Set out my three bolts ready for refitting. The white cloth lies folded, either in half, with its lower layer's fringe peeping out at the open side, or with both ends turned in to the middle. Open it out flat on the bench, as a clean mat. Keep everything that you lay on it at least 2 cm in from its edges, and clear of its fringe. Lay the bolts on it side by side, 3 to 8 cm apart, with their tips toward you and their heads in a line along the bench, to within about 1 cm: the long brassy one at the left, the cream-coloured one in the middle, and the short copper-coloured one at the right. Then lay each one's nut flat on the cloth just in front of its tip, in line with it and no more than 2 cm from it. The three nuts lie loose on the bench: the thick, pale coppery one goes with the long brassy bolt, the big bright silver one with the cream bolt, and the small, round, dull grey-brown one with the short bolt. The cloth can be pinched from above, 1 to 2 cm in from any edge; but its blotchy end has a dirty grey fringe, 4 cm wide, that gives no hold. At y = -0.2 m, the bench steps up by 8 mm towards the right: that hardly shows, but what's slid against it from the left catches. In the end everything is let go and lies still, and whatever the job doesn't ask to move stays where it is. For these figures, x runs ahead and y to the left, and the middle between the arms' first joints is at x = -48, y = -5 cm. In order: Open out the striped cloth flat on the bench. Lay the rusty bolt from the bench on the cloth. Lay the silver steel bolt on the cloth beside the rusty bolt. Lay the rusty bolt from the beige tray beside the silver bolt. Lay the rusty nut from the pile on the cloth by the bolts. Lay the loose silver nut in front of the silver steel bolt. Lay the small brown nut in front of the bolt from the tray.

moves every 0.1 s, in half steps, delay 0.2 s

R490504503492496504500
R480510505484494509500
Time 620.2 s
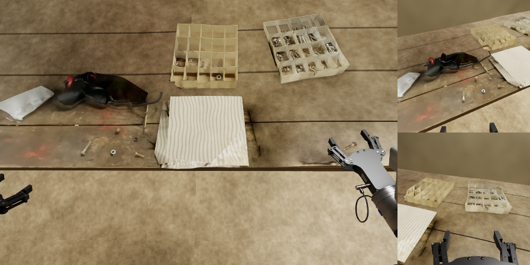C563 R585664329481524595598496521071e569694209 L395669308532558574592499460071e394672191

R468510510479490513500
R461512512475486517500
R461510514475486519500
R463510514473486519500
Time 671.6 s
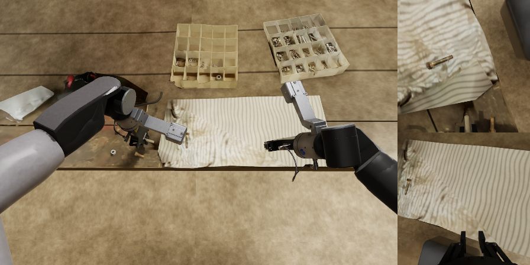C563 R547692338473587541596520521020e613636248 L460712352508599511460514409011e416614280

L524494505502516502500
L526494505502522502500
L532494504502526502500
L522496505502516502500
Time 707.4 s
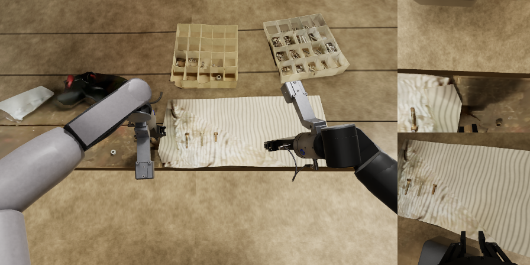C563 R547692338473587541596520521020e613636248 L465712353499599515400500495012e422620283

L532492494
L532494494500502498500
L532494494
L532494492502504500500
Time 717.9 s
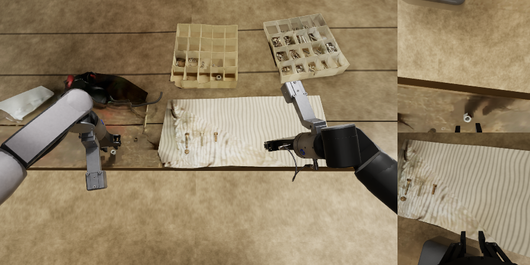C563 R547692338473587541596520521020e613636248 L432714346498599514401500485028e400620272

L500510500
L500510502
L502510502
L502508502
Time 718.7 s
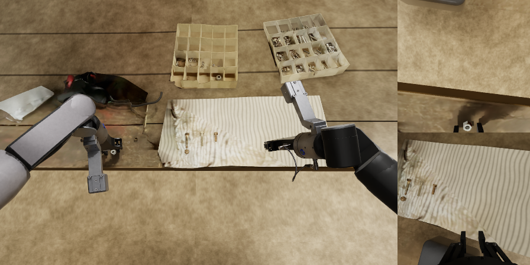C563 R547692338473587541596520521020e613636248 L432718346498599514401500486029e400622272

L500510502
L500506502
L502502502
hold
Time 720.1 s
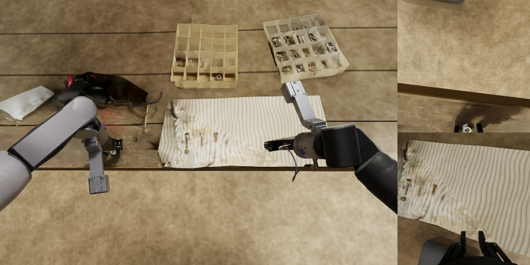C563 R547692338473587541596520521020e613636248 L432719347498599514401500486024e401622272

L502506496498500500489
L504504496498500500492
L504504496498500500493
L504504496500500500495
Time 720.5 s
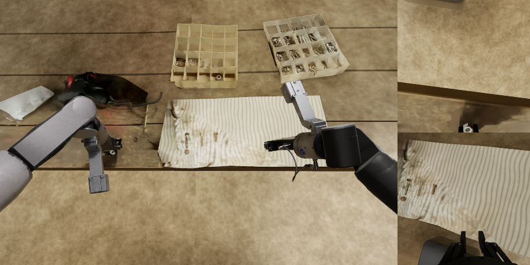C563 R547692338473587541596520521020e613636248 L431720347498599514401500485014e401623272

L502504496500500500495
L502504496498500498504
L502504496
L502504496
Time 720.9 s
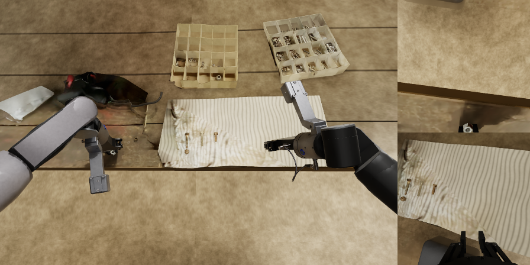C563 R547692338473587541596520521020e613636248 L432720347498599514401500485014e401623272

L502504496
L502504496
L502504496
L502504496
L502492496
L502480496
L500478498
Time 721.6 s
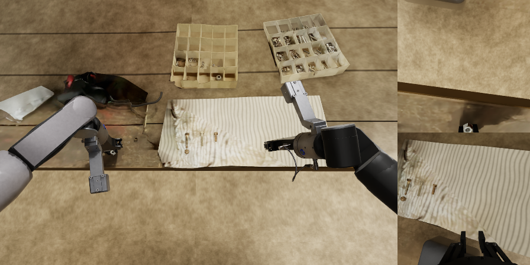C563 R547692338473587541596520521020e613636248 L432719346498599514401500485014e401622272

L506476506
L518478503502502500500
L526478505
L528478506
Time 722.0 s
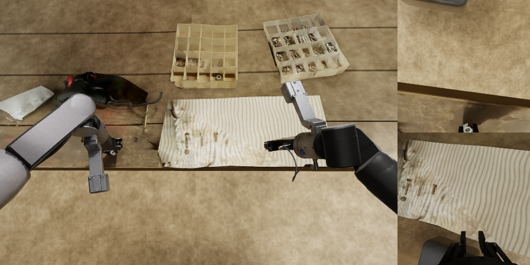C563 R547692338473587541596520521020e613636248 L434717345498599513401500486014e401621272

L528478506502502500500
L528478506
L528476506
L520482507502502500500
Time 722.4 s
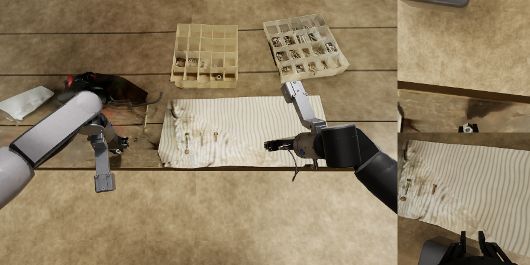C563 R547692338473587541596520521020e613636248 L439714345498599513401500487014e402620273

L522488507
L526492505502502500500
L532492504
L532492504500504500500e510508507
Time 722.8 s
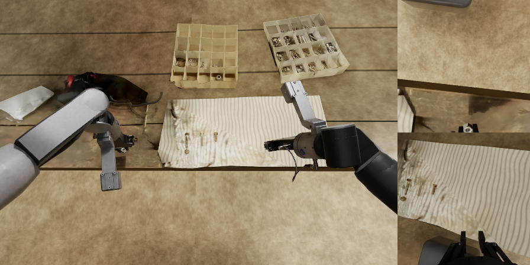C563 R547692338473587541596520521020e613636248 L443712346498599513401500488014e404619274

L532492504e510510507
L532494504
L530496504502502498500
L530494504
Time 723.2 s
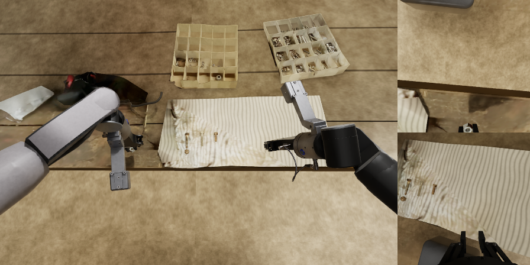C563 R547692338473587541596520521020e613636248 L450712345499599513401500490014e407620276

L518494503
L522494503
L526496505502502500500
L532494504
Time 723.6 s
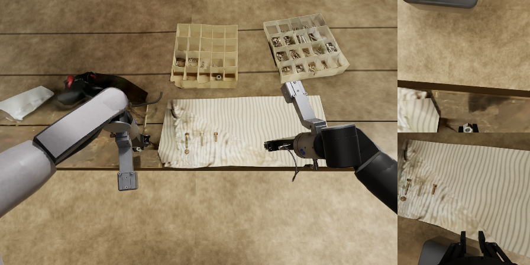C563 R547692338473587541596520521020e613636248 L454712346499599513400500490014e409621277

L530494504500502500500
L530494504
L530494504502502500500
L530494504
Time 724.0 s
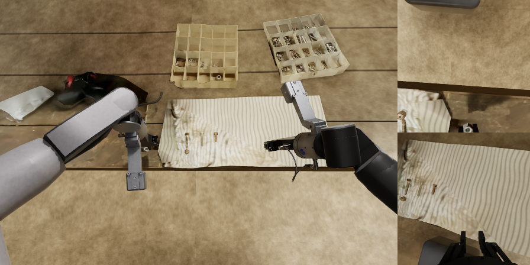C563 R547692338473587541596520521020e613636248 L460712345499599513400500492014e412621279

L530494504500502498500
L520496503
L518496505502502500500
L526494505e520488507
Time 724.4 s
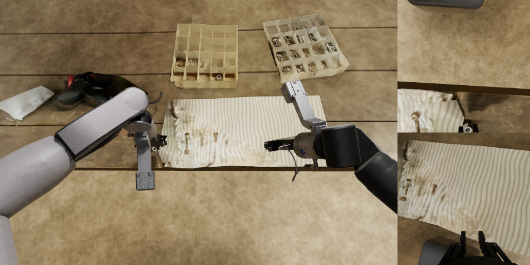C563 R547692338473587541596520521020e613636248 L466712346500599513400501494014e416621280

L532494504502502500500e525488509
L526492507
L528494506500502500500
L528494504
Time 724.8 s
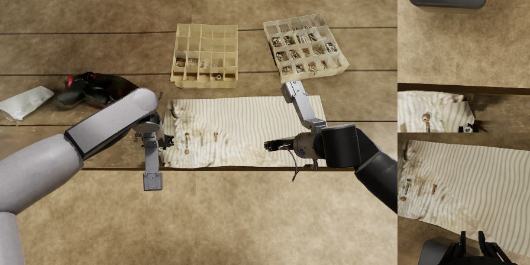C563 R547692338473587541596520521020e613636248 L471712345500599514400501495014e419620282

L530494502502502500500
L530494504
L520494505500502498500
L520496505
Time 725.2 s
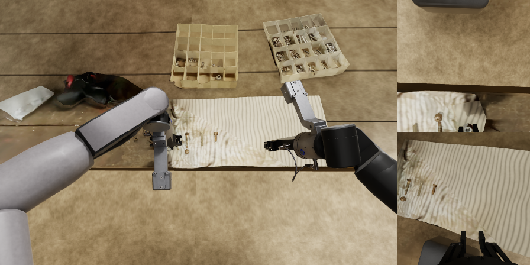C563 R547692338473587541596520521020e613636248 L477712345500599514400501497014e423621283

L524496505502502500500
L532494502
L530494502
L530494504500502498500e528490506
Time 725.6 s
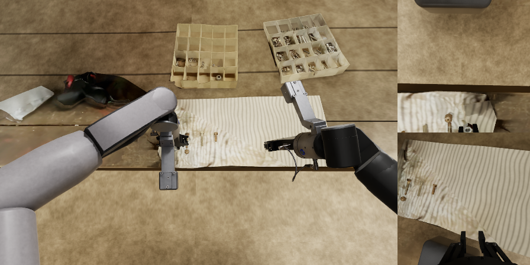C563 R547692338473587541596520521020e613636248 L481712345501599514400501498014e427621284

L532494504e528490504
L526492507
L528494504502502502500
L518494505
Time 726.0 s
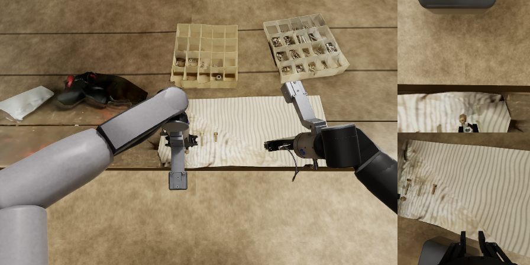C563 R547692338473587541596520521020e613636248 L488712345502599513400502499014e431620285

L518500503
L518502505500500498500
L522504503
L522502503500502498500
